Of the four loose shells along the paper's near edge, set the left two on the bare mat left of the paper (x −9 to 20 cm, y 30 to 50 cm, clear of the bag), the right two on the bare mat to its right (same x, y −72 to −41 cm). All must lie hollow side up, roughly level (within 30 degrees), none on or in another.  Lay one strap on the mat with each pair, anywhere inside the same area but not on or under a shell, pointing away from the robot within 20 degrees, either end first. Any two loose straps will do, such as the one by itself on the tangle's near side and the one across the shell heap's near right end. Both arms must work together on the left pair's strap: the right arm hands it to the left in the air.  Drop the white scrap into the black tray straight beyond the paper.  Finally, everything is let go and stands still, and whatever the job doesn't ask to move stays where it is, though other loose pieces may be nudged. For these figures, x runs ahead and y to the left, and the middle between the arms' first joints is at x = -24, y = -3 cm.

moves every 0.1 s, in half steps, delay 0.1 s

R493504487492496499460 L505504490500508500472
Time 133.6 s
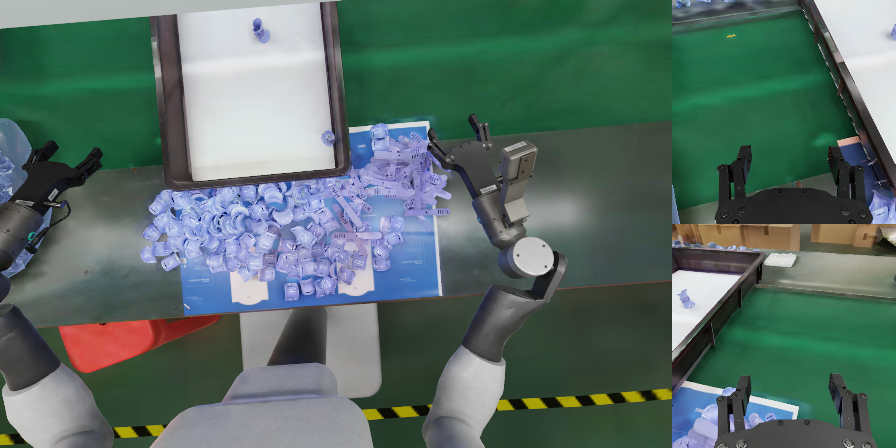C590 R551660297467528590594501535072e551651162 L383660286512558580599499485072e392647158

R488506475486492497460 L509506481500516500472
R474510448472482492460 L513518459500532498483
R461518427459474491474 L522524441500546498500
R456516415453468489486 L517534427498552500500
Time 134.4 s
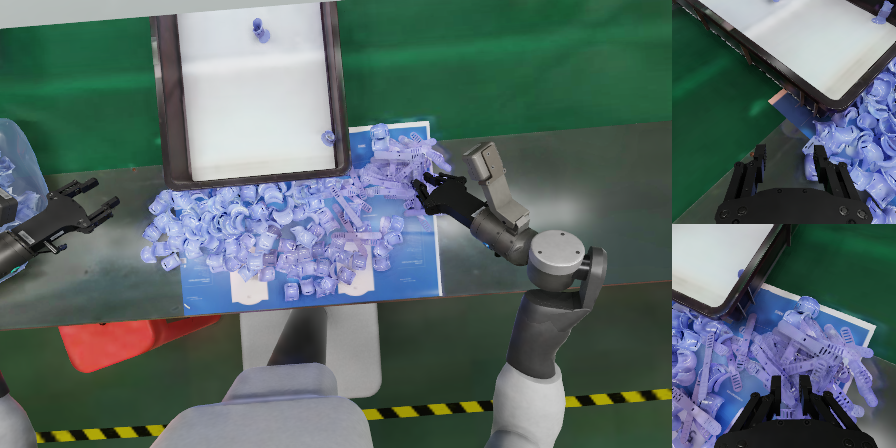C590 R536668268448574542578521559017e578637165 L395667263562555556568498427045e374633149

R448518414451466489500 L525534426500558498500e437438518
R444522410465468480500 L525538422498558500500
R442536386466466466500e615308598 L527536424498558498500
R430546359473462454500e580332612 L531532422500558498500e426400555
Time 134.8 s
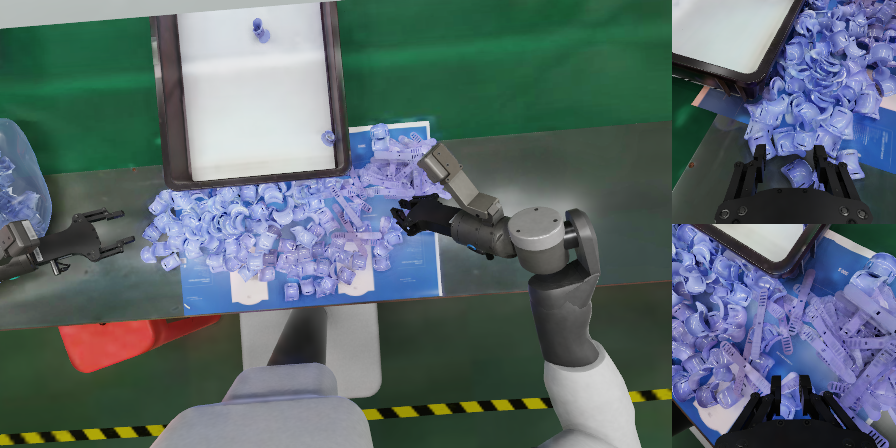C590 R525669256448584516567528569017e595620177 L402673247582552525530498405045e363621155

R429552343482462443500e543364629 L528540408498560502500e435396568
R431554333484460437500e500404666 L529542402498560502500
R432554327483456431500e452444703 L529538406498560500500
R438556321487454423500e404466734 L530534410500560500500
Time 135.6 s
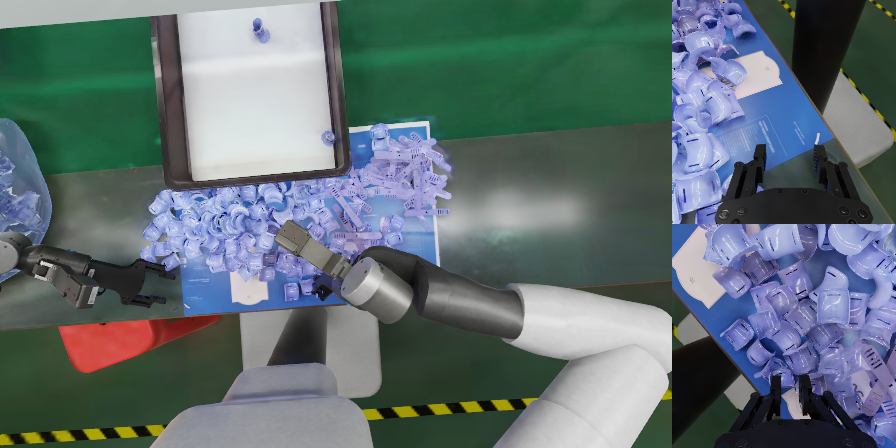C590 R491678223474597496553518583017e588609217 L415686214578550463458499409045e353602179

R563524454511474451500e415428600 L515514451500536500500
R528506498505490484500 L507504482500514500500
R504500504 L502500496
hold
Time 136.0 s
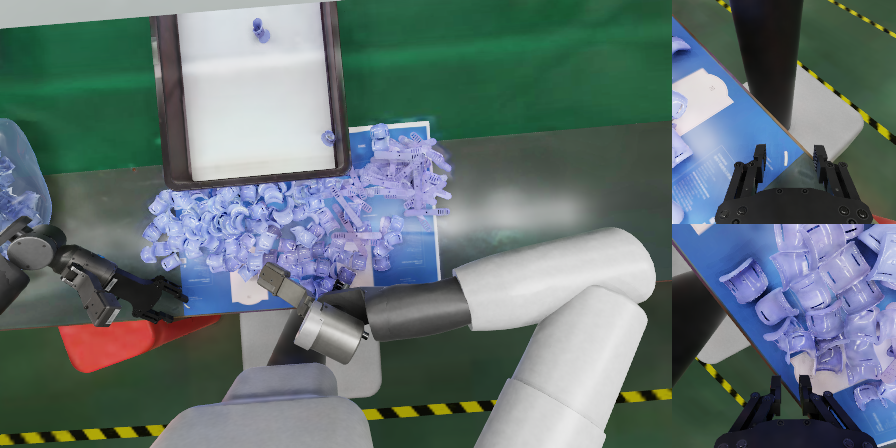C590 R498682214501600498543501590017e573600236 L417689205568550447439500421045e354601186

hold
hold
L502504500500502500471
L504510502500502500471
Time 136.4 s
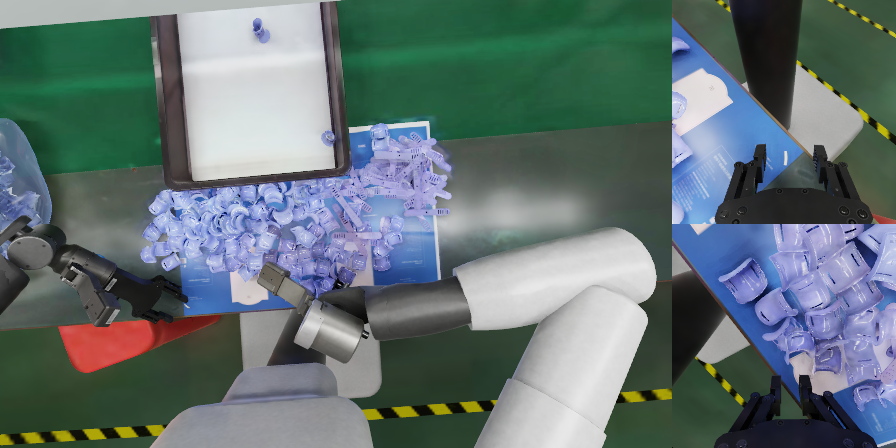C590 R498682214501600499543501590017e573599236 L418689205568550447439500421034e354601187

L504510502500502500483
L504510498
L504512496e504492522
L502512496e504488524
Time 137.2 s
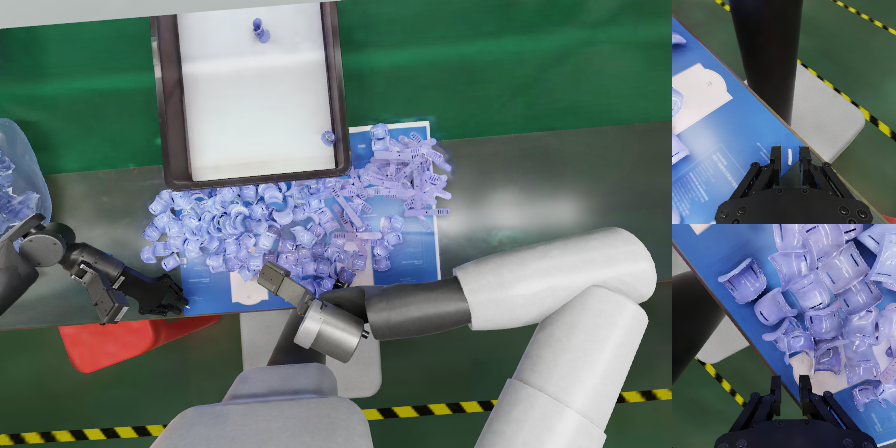C590 R498682214501600499543501590017e573599236 L419693205568550446438500422017e356601192

L502510496e505492520
L502510494e506490523
L498508498
L500508498
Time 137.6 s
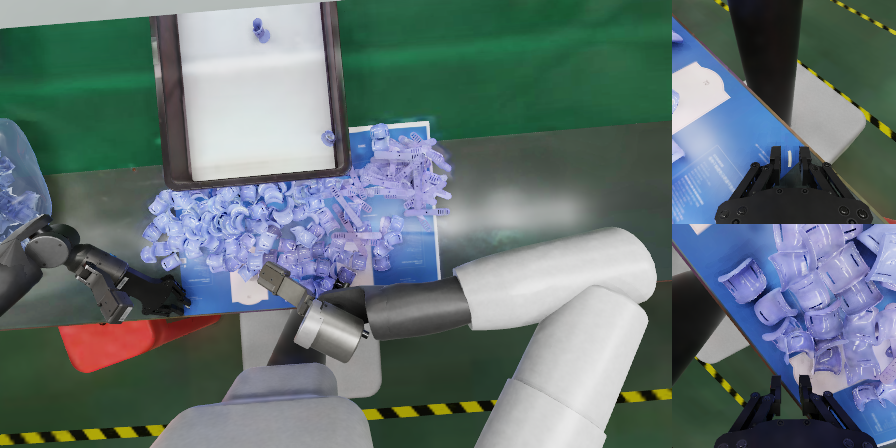C590 R498682214501600499543501590017e573599236 L419695204568550446438500422017e356600194

L502510498
L500500500
L500500500500500500500
hold
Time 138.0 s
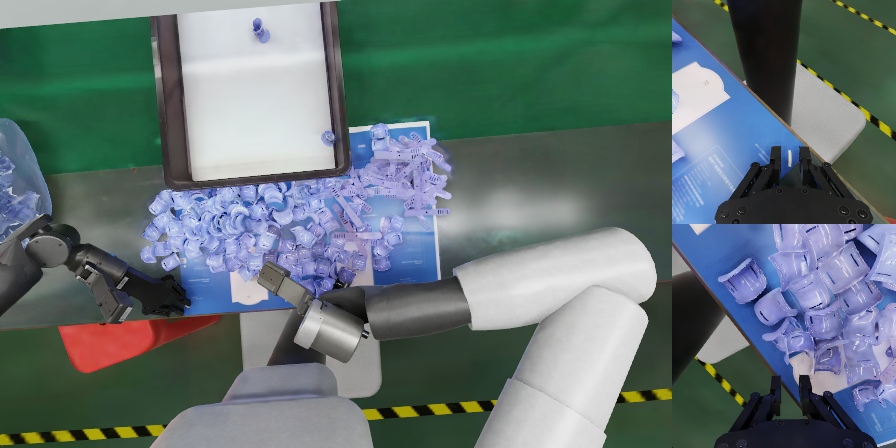C590 R498682214501600499543501590017e573600236 L419694205568550446438500422017e357600194

hold
hold
R494512500502498500500 L500502498
R488522501502496502500 L500504498
R488530495e481496513 L500506500500500500489
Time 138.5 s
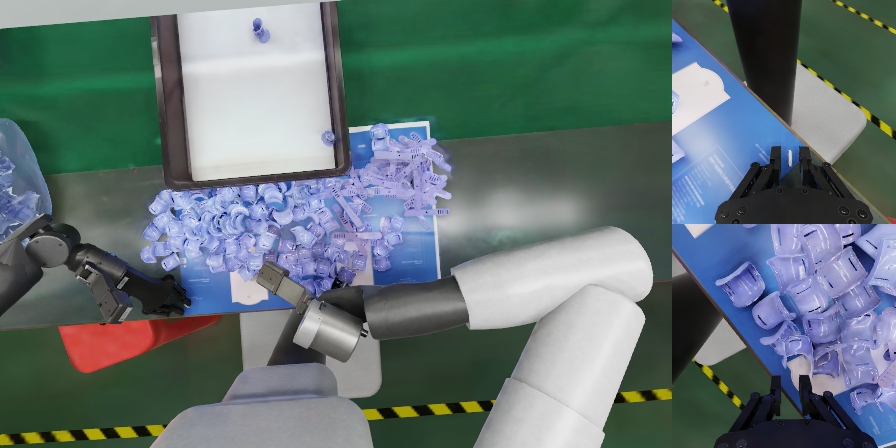C590 R497684215500600500541500591017e572600237 L419694204568550446437501422017e357600195

R492532497500498502500e479488517 L500508500500500500489
R500528504 L500506500500500500494e505494514
R502524500 L498504498e503490516
R500518496500500500483e483488513 L497488508
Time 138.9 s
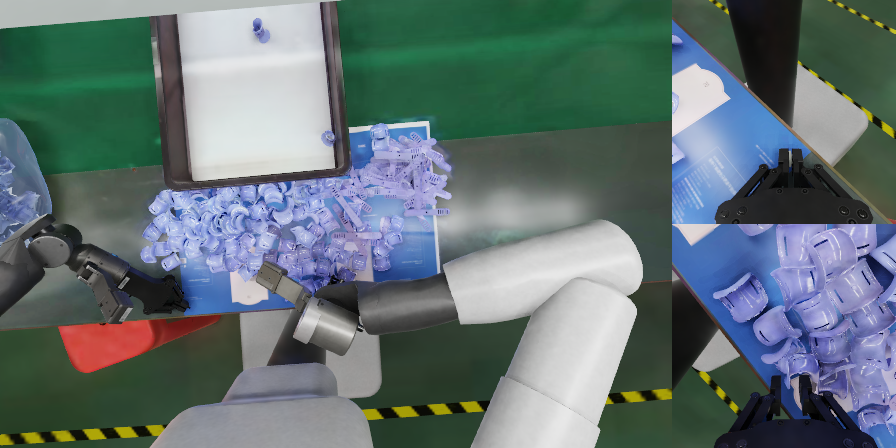C590 R496690215499600500541500591017e569599238 L420695204568549446437502422003e357599196

R498512494500500500483e479478517 L497474516
R502504504502498498493 L498464522
L497464520
R502492502 L497478514
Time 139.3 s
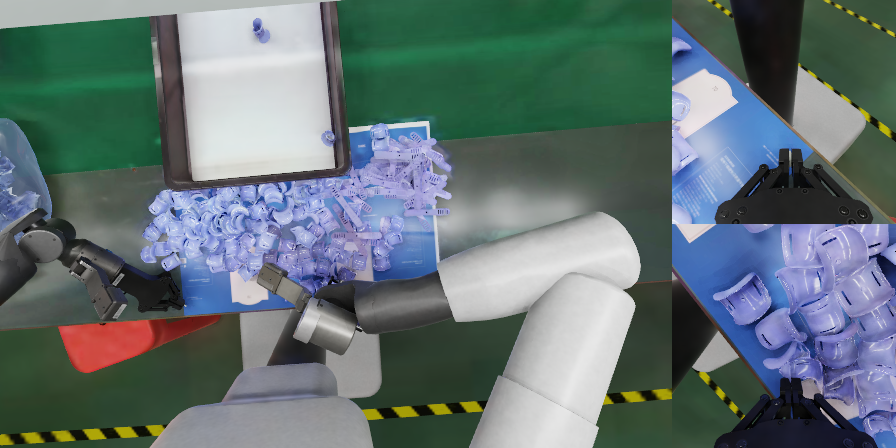C590 R496691214500600500540500592001e567596240 L419689207568549445437500422003e357596197

R502482502e493468510 L500492506e501482512
R502460500e495448512 Le503482514
R506444502
R504454504500500500500
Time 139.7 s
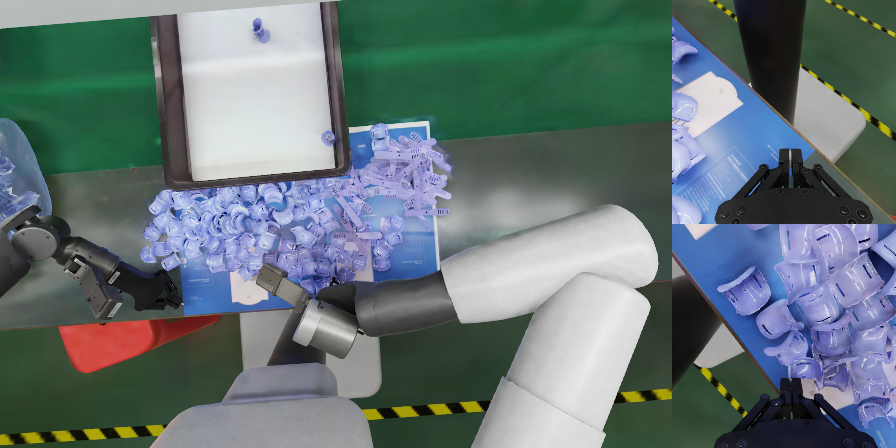C590 R497684214500600499540500591001e566590242 L419688208568550446437501422003e357594198

R500468504498500498500
R500484502e485464509
R498494504e487472507
hold
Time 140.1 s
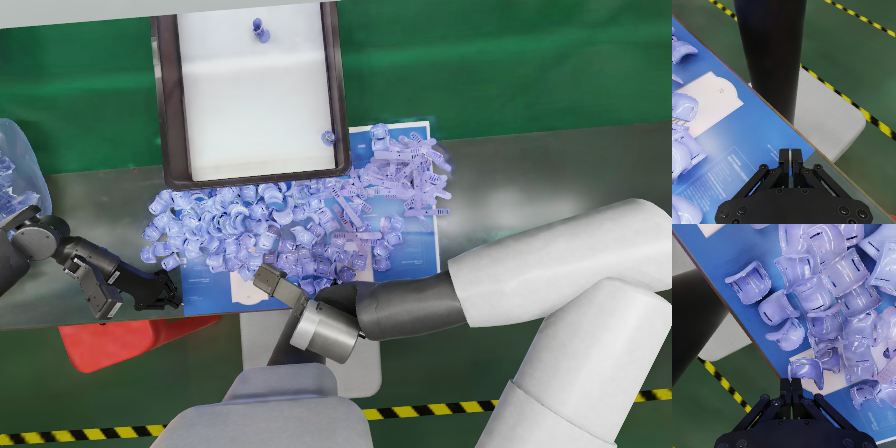C590 R497680215501600498541501591001e566584242 L419688208568550446437501422003e357594198

hold
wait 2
R512498505 L503494514500494500500
R525498514498500498500 L506490530500490500500
R556496532496502498500 L508482555500484500500
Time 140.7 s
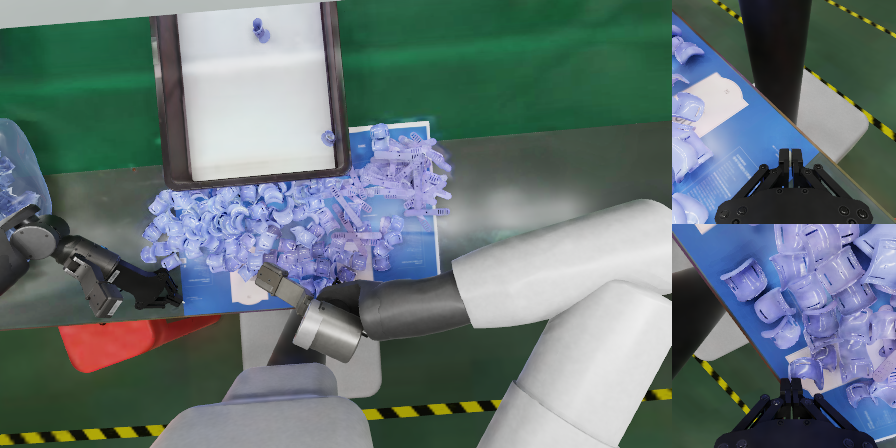C590 R500680216502600498540501592001e571582239 L420687211570549448440501420003e357593198

R579494550496504498500e586470444 L513474575500478498500
R596494557500508500500e600474421 L514472585500476498500
R602494563504508502500 L512472585500476500500
R607494554504508502500 L512472585500474500500
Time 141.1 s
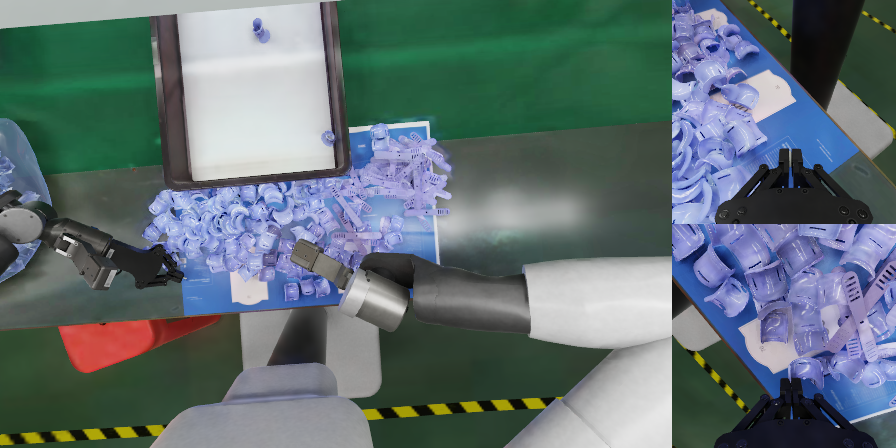C590 R516679225501600497541502591001e585578228 L423682225578548459453501412003e358593200

R607496552504508500500 L514472583500474498500
R611498542502508500500e560496388 L514474585500476498500
R616500532502508500500e548494389 L514476585500476498500
R623506517500508500500 L516478587500474498500
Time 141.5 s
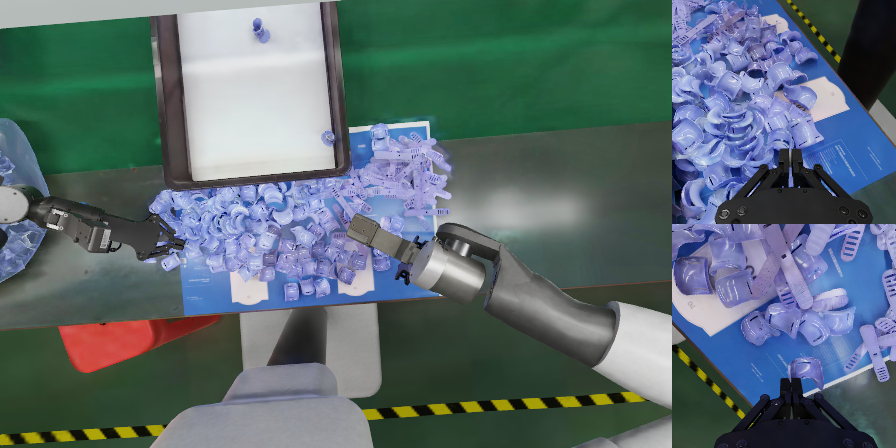C590 R540679236500600500544500590001e602580202 L427675244586546476473501404003e359592203

R628510505500508500500 L516478587500474498500
R631516491500508500500e522550353 L516480587500474498500
R634520479498508502500e508548354 L514480587500474498500
R643522466498510500500e498532362 L514482585500474498500
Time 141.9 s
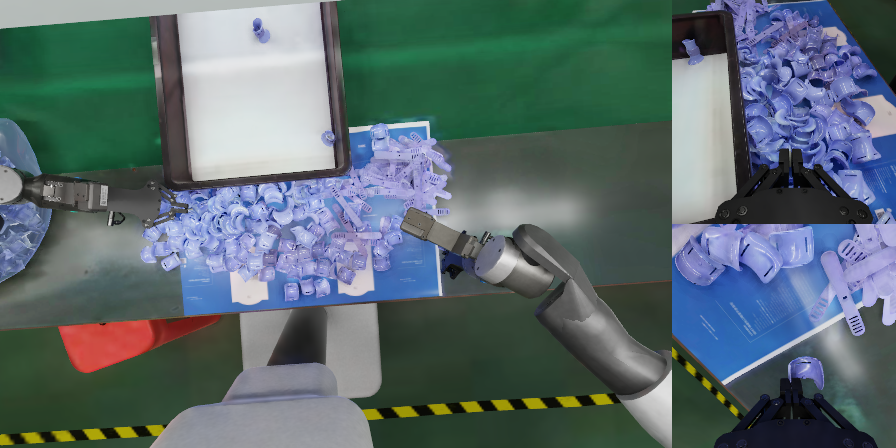C590 R563681236499600501546499589001e606584179 L430671262590544493492500400003e361592206

R639522460498510498500e490508389 L516484587500474498500
R611520466498508500500 L516484583500474498500
R596520473500506500500 L514484581500476498500
R563528482 L510488559500482500500
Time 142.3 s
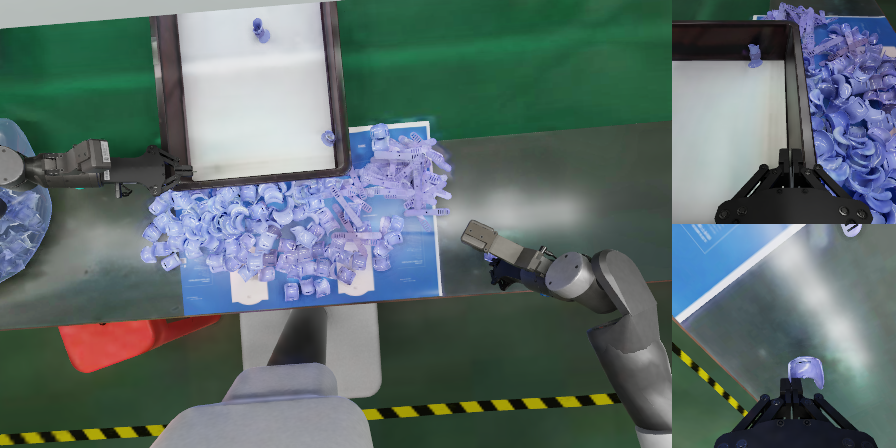C590 R587685230499600501549500587001e605586162 L434668280590542510512500401003e363593209

R535536486 L507492541500488500500
R513536491e505488520 L503494518500496498514
R504532494e506486526 L502496506500500500514
R504518494498500498516 L498500500500500500509
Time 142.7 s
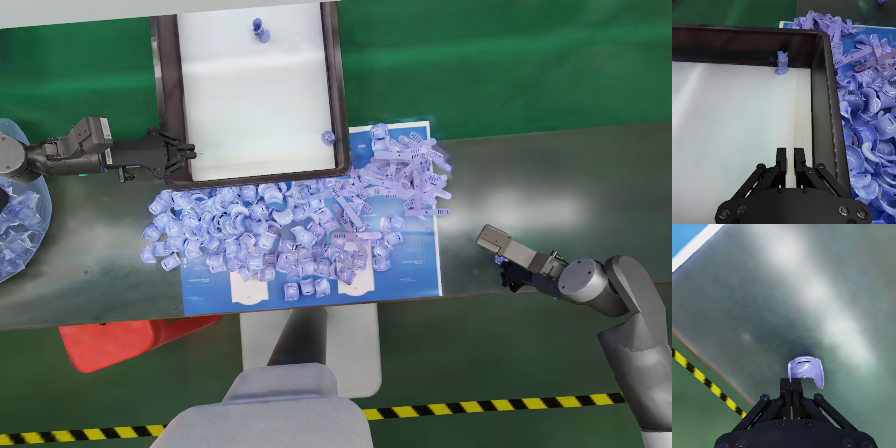C590 R590691229499600501550499586001e605586161 L435667285589542515516500401015e364593211

R506506496498502498516
R504502494498502500511
hold
hold
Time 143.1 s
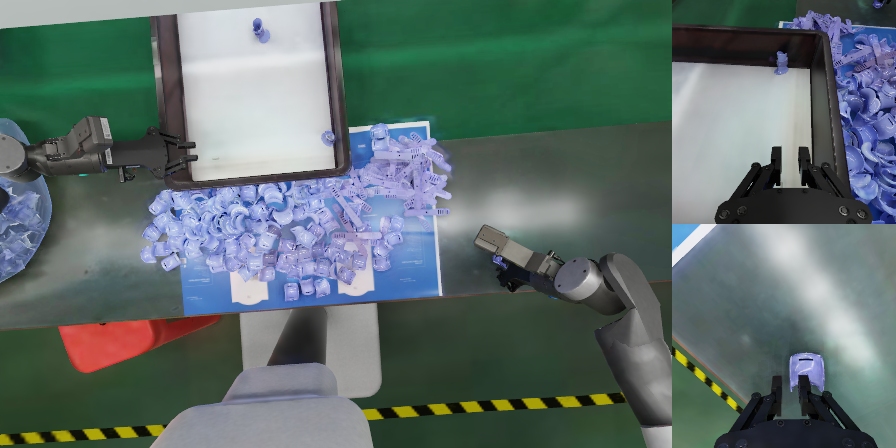C590 R591692229500600501550500586015e605585162 L435666285590542515516500401016e364593211

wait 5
R500484500 L507502490502506502500
R500468500 L512500479504512506500
R481448521503490508511 L525496456507528511500
R461434535505482516511 L534494438511540513500
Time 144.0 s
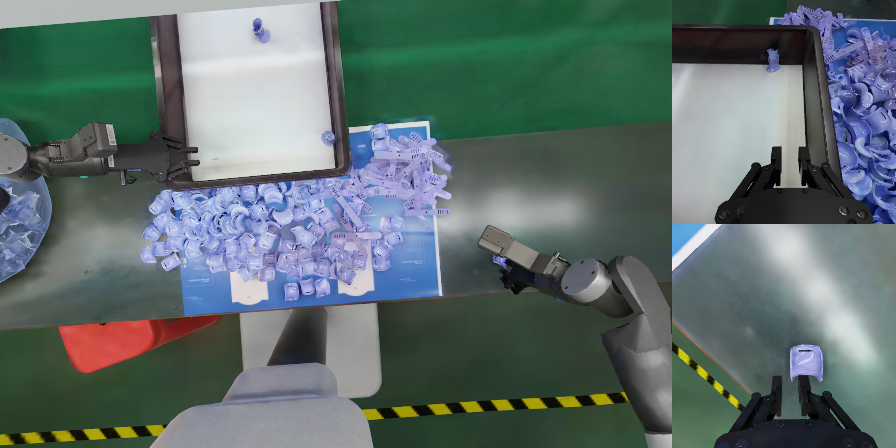C590 R589686229497600500548502588019e605585162 L437667280589546507506503400016e364591212

R440448562510470529507 L543494427513548515500
R420470581513460537500 L548494419513552517500
R418500583511458537500e514488591 L550496421513552517500
R416520578510460535500e508486611 L547500423513554517500
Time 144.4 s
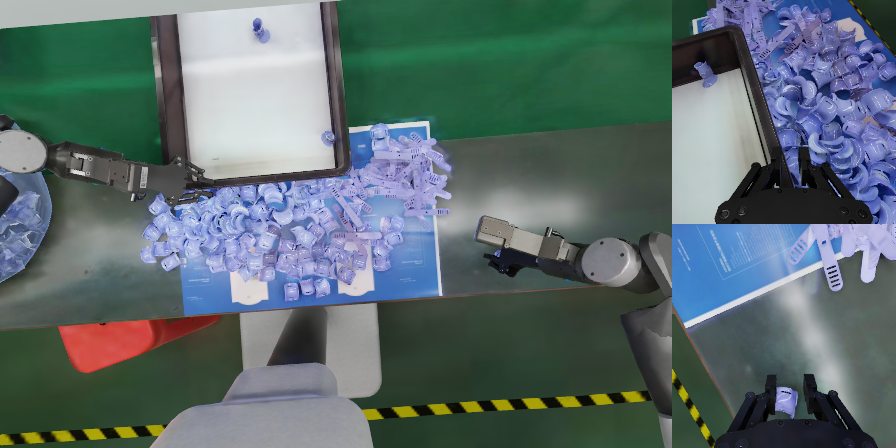C590 R573679244470595504522503597025e606585171 L445667264579557480469511406016e367587215

R425542567506466530500 L547504423513554517500
R432554561506470526500 L547504425515554517500e526486528
R455546539503480518500 L547506423515554517500e530486530
R474532522501488510500 L551504425513552517500
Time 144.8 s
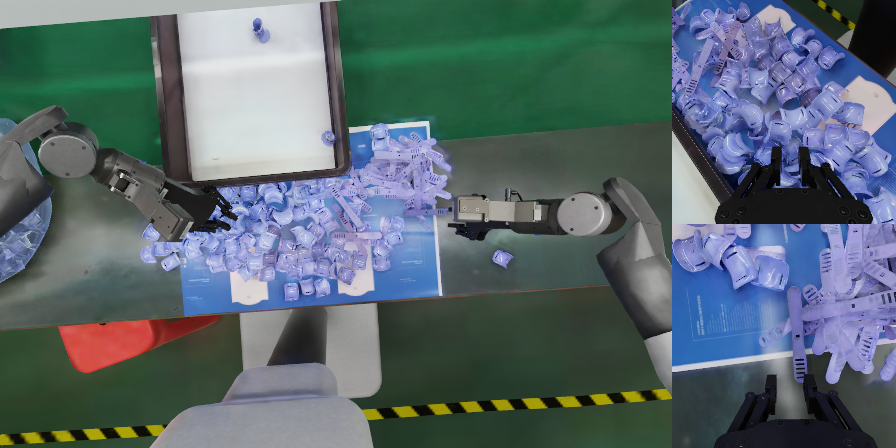C590 R558687256451587500500500600025e606584191 L454670248558570459433513426016e373583221

R489518509502494504500 L549506425513554517500
R496506502 L545510423513554517500
L546522421513552517500
L546532419513552517500
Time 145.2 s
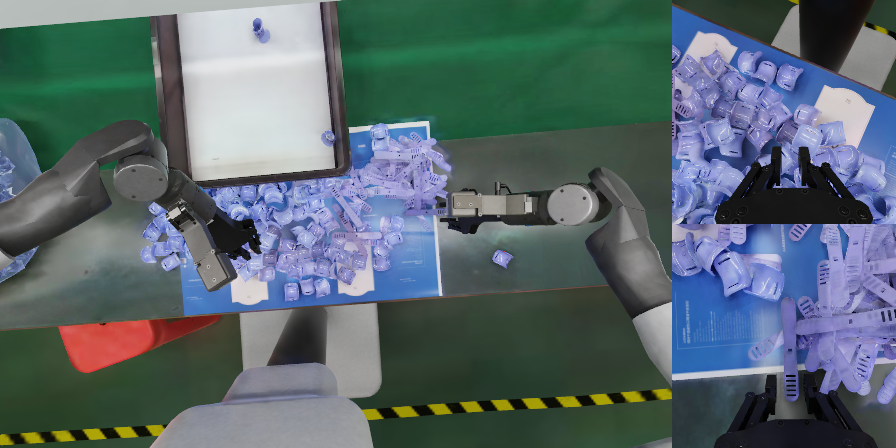C590 R557689258449586499498499600025e604585196 L463673232531581450410508458016e384580229

L546544421511546515500e591492546
L543552425509540513500e595500541
L526540446507528511500
L517526463504518506500
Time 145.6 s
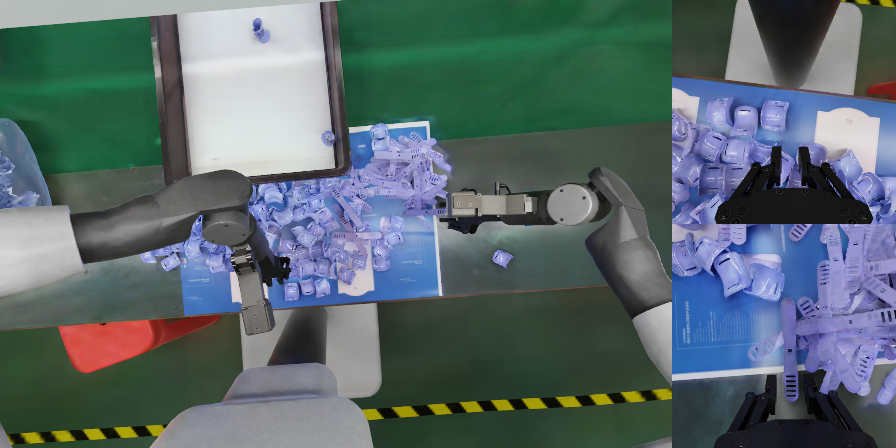C590 R557689258449586499497499600025e604585196 L471682219509586450401502485016e398580237

L507514482502508504500
L503506492
hold
hold
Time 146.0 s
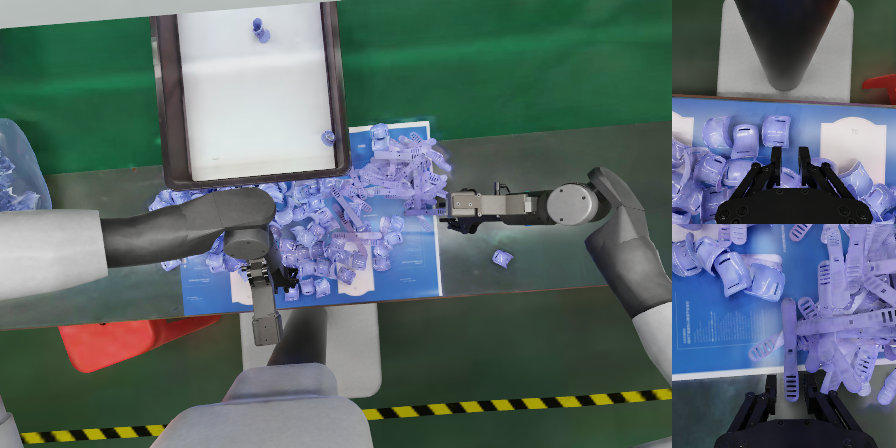C590 R557689257449586499497500600025e604585196 L472683217506587451401500489016e403581238

R500502500500500502500
R500504500500500506500
R500506498499500508500
R502508498497500508500
R502508498499500510500
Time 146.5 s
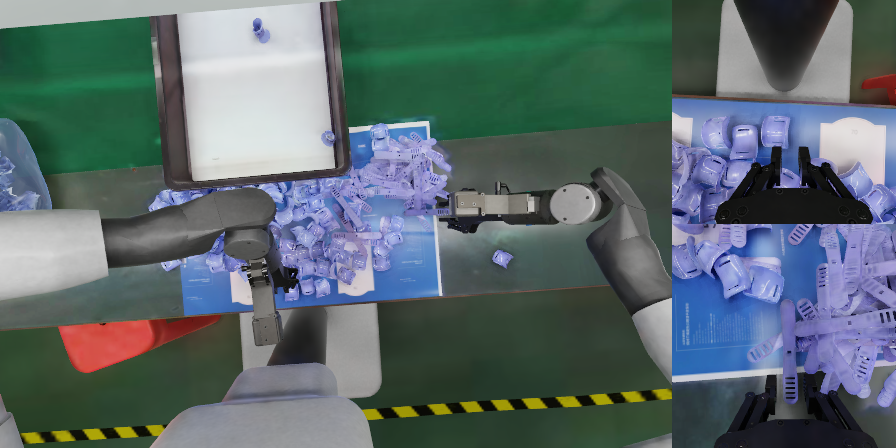C590 R557690258446584499497500600025e604586197 L472684216506587451401500489016e403581238

R502508498499500510500
R502508496497500508500
R500506498499498508500
R502508496499500508500
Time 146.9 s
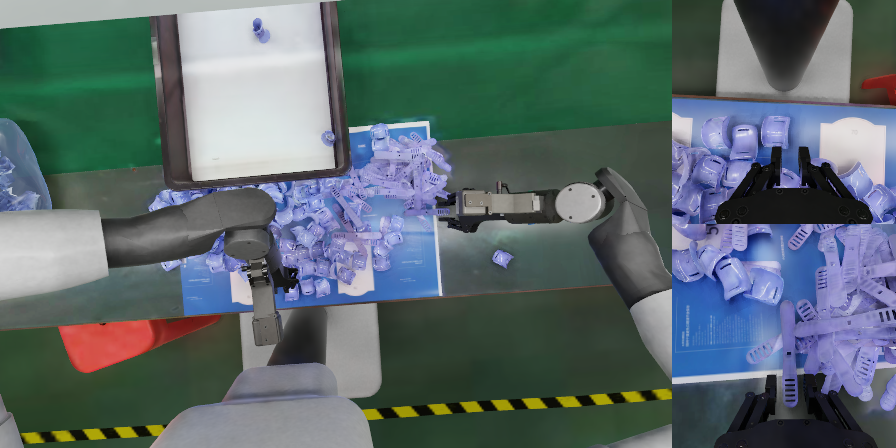C590 R556691258440580498497500600025e603587199 L472684216506587451401500489016e403581238

R502508496499500508500
R502508496499500510500
R502508498499500510500
R502510496497500508500
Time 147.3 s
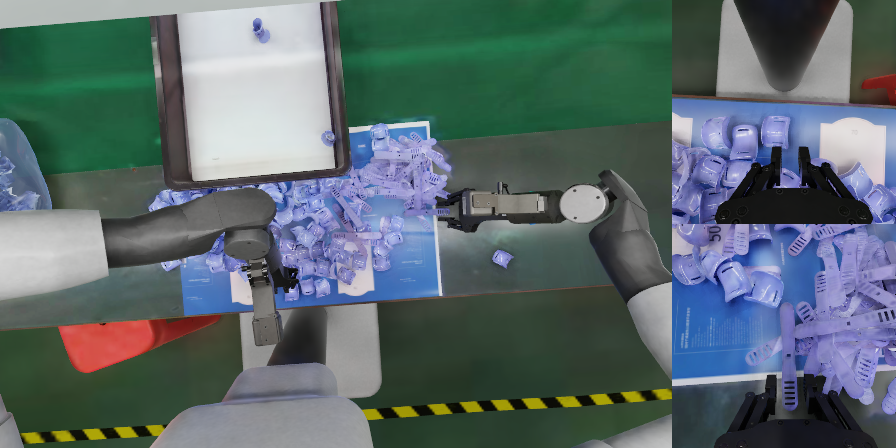C590 R557692258434575498497499600025e603588201 L472684216506587451401500489016e403581238

R500508496497498508500
R502508496499498508500
R502508498500500506500
R502510496
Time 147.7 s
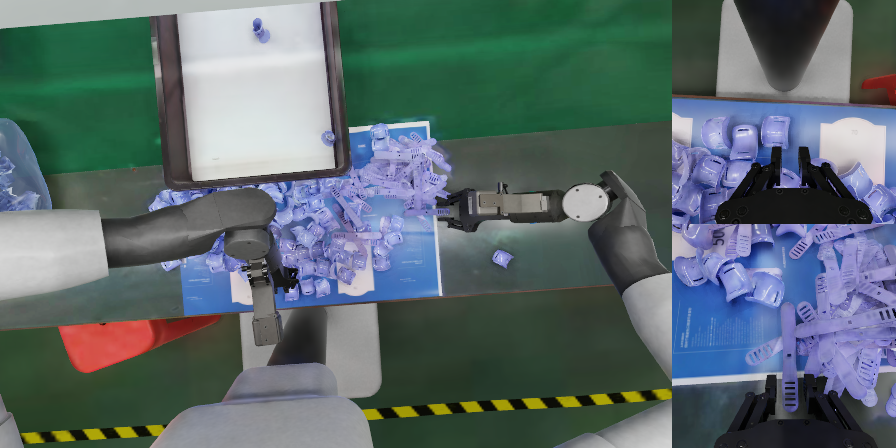C590 R557693258430571498496500600025e601590204 L472684216506587451401500489016e403581238

R502510498
R502510498
R502510498
R502510498
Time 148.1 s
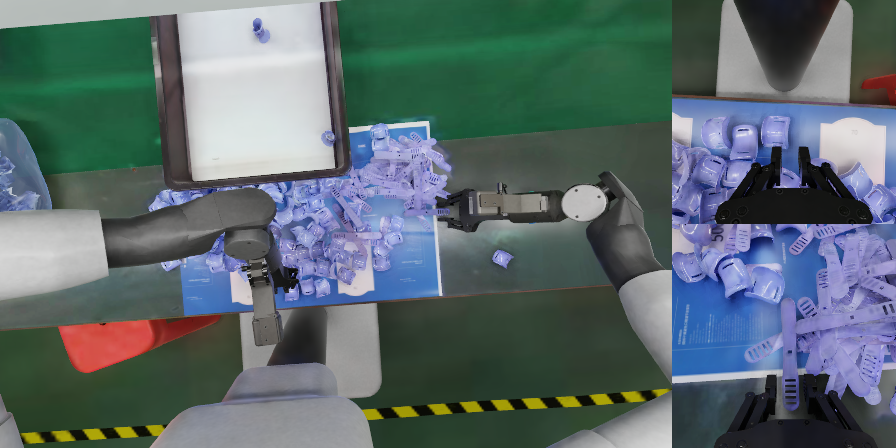C590 R557694258429570498496499600025e601591205 L472684216506587451401500489016e403581238

R500500500
R500500500500500500500
R500498498
hold
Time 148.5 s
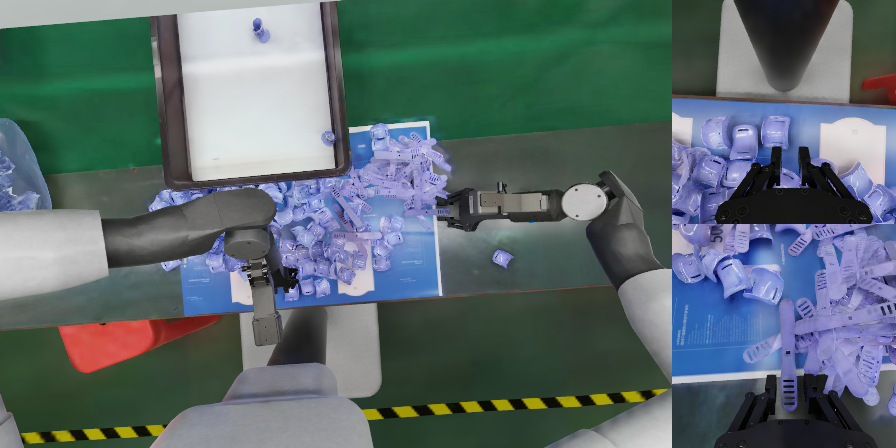C590 R557694258429570497496500600025e601591205 L472684216506587451401500489016e403581238

hold
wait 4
R500504502500500500483 L501508488500506500500
R500506502500500500483 L504516476500510500500
R500506500500500500489 L504526470498512500500
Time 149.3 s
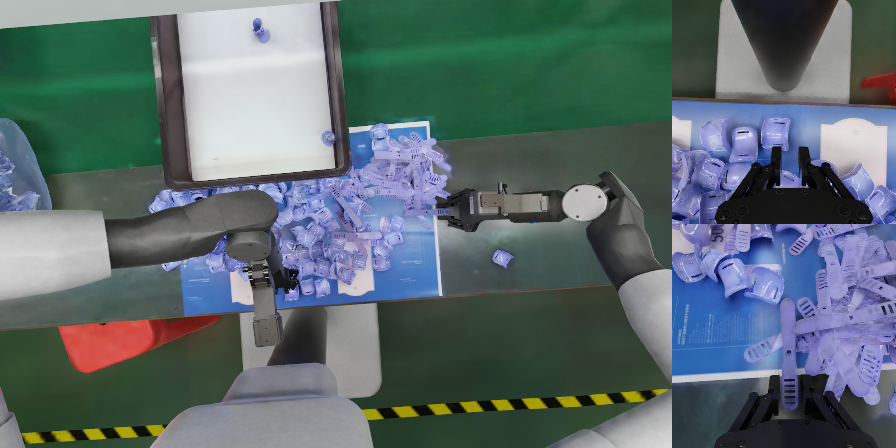C590 R557694258429570497496499600014e601591205 L472685214504587451400500492016e404582238

R500504500500500500495 L502532472498510500500
R512496497500500500495 L499532484
R524490494500500500495 L498528494
R526464496 L500518500500500500483
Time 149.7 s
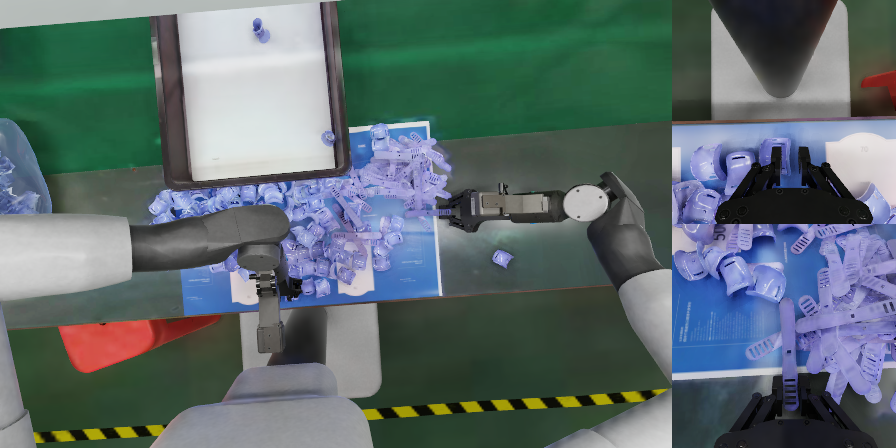C590 R559694257429570497495500600014e601590203 L472691211502587450400500496016e407586239

R518440501 L500510498500502500483
R506444504 L500504500500502500493
R500458504
R498478502 L498490502
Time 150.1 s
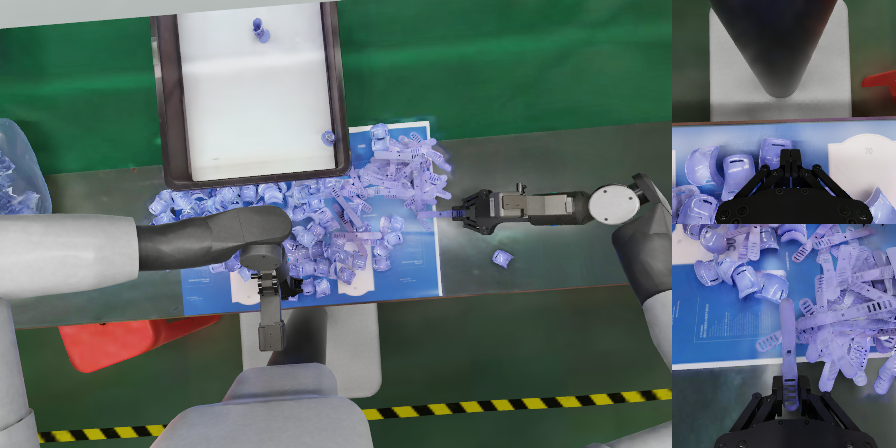C590 R562685257429570497496500600014e603587199 L473693211502586450400500497001e407587239

R500492504 L496480500
L494460504
L492444503
L494452506
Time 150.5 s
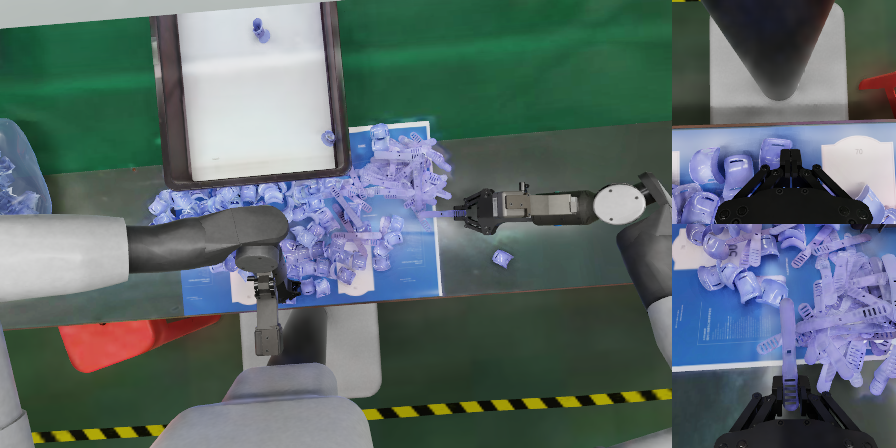C590 R561683257429570497496499600014e604587198 L471686210502586449400500497001e406583239

L496466506
L498482504
L500492504
L500498504
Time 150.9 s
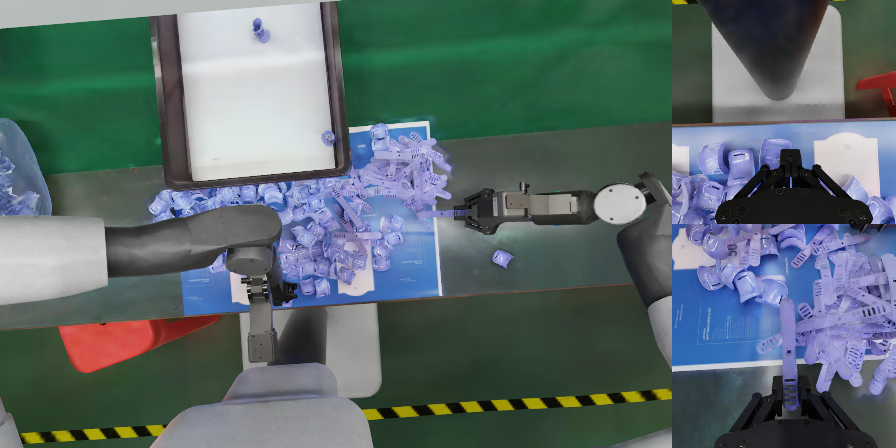C590 R562683257429570498496499600014e604587198 L471682210502586449400500497001e404580238

L500498504
L500498504e502490500
L500498504e502490500
L498498504
hold
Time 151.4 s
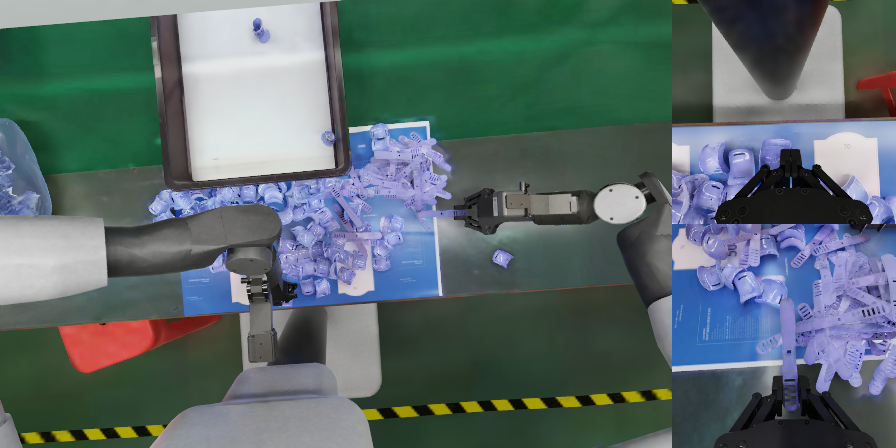C590 R562683257429570498496499600014e604587197 L471682210502586450400500497001e404579238

hold
hold
R502500500500508500490 L484496503502496500499
R504500502500514500490 L470496504502492500499
R512502505498530500504 L431494509500482500499
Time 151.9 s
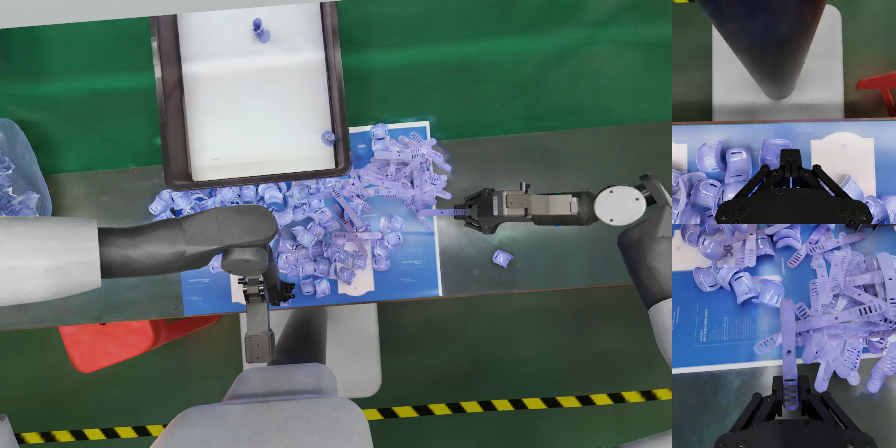C590 R562683258429570501501499600014e605586195 L468681211503587450400500494001e398577236

R516504507498544500500 L403490511500474500499
R520508503500550500500 L383488512500470502499
R518508501500554502500 L379486512500470500499
R518508499498556502500 L377490513500468500499e369508389
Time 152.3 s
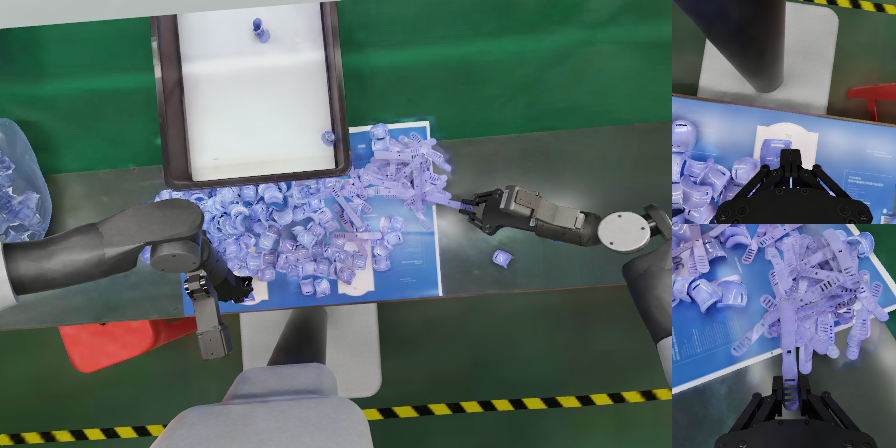C590 R566683261433570524532498595014e606584186 L449679213511586451403500477001e381574226

R518508499496554502500 L377492511500468500499e378522375
R518508499498554502500 L383498510500468498499
R518508499498554500500 L379504512500470500499
R516510497496554502500 L377510513502470500499
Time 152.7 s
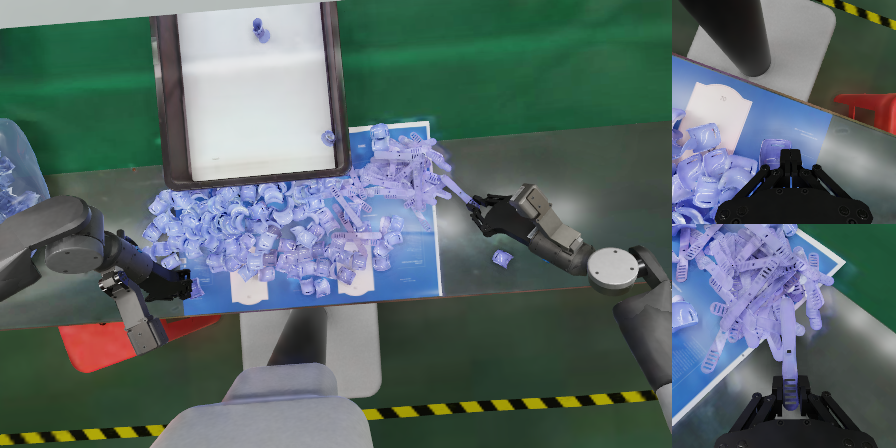C590 R571684264451570552572499569014e607581174 L420679215523586455411500455001e358577201

R516508501498554502500 L377516513502472500499e457532395
R516510497498554500500e499484488 L377520513500472502499e472534412
R512512497498554502500e500486500 L377524513500472500499
R506512494498546502500 L385524512500474500500
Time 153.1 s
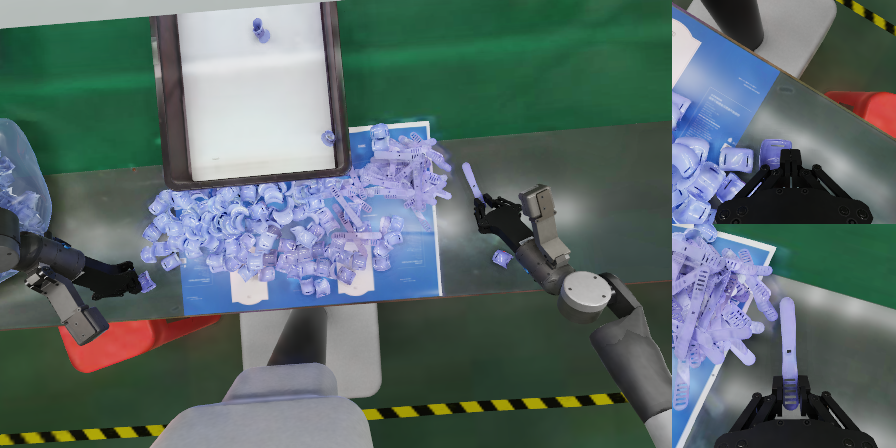C590 R577685266477570568594499533014e607580170 L395682218531586461421501439001e351581184

R502512496498540502500 L393522511500476502499
R500522496498522502500 L431530505500484502499
R500532498498506500500 L462538501500492502499
R508536497 L484536495
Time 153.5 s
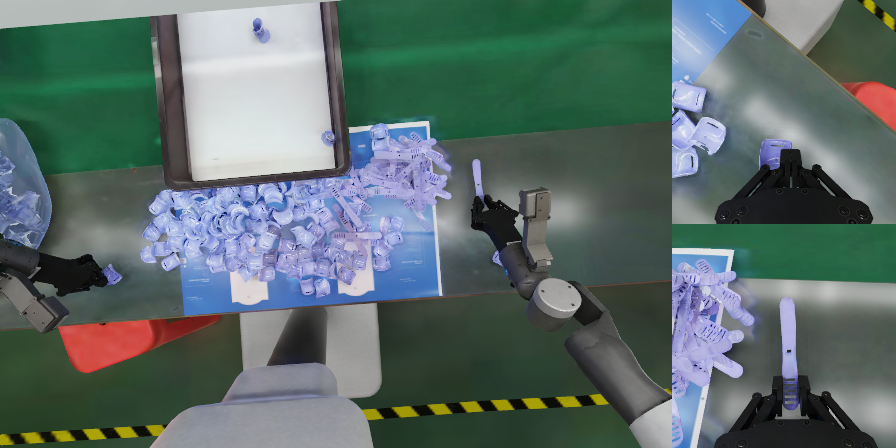C590 R577689266489570571599500515014e607580173 L380688220535587465429501430001e350582181

R503534492 L492534495
R503522492498500500514 L498520496498500500515
R503510492498500500513 L498506496498500500515e500510498
R502502494500500500510 L498500498498500500512e499510492
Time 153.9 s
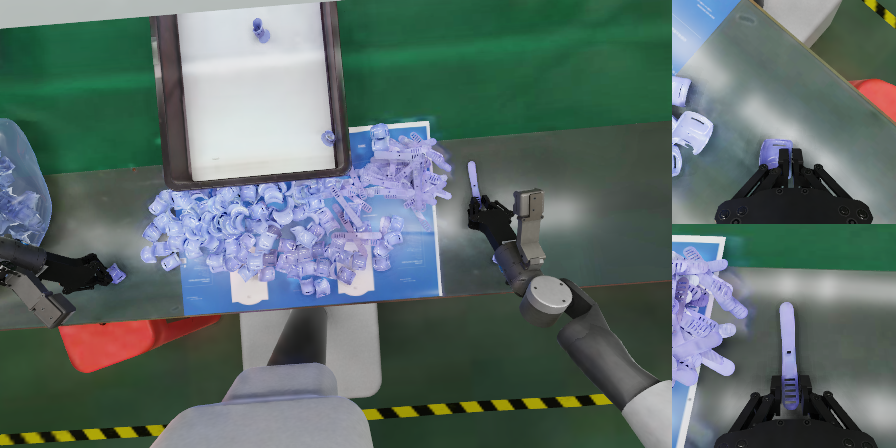C590 R578693266489570571599500515024e607582176 L379692220535587464429500430012e351583183

R500502496
R500504494
R500504494
R500504494
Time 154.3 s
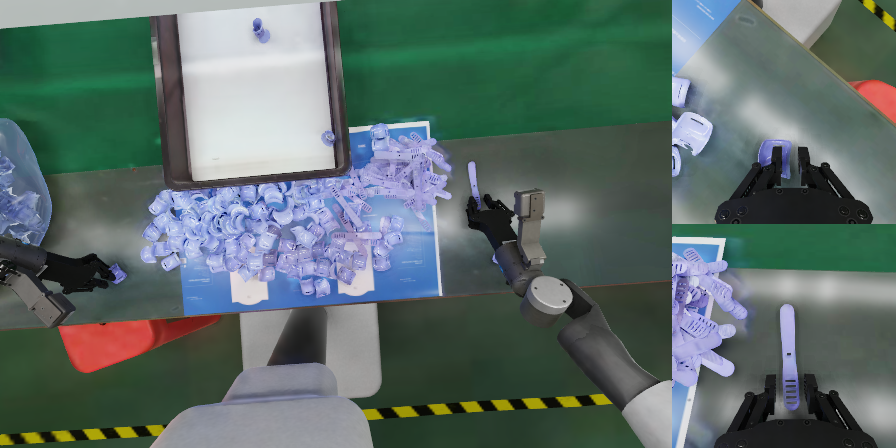C590 R578692266489570571599500515026e607582176 L379692220535586464429500430015e351584183

R500504494
R500504494
R500502496
hold
hold
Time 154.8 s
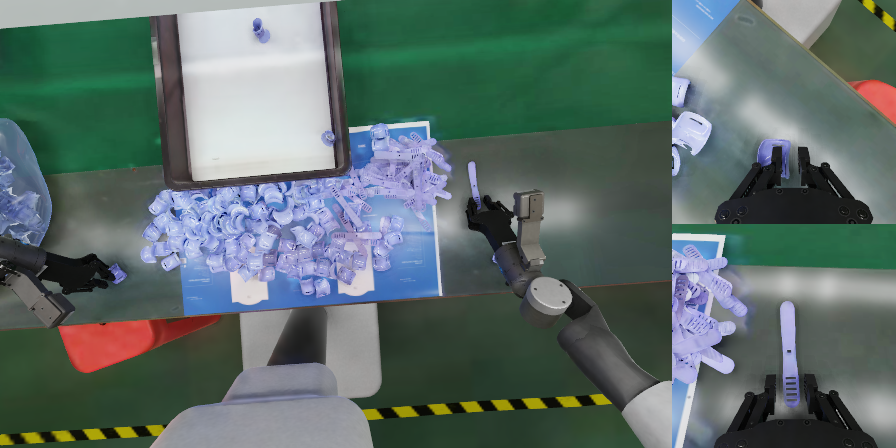C590 R578693265489570571599500515026e607581175 L379692219535586464429500430015e351584182

R500486500 L500486500
R500470500 L500472500
R486444501500494500500 L524450506502504500522
R474426498502486500500 L548434507500510500522
R452440495504466502500 L586450510500518498513
